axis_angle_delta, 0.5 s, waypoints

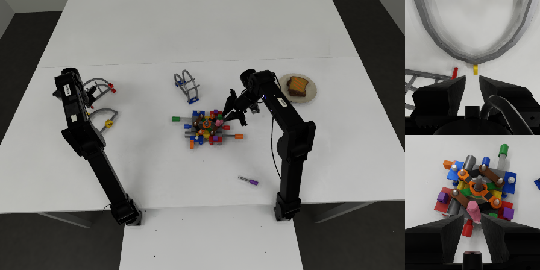R 359 -81 105, -12 64 -76, 98 18 0, 24. L 464 538 54, 18 26 -95, -86 50 -3, 22. Camera -170 9 908, 49 0 -87, -3 -100 -2

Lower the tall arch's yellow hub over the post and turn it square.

right position: 0.0 0.0 0.0; rotation: 0.96 0.24 0.17 0.6; gripper: 2.4
left position: -0.3 0.3 -0.6; rotation: 0.21 0.85 0.48 1.7; gripper: 2.1
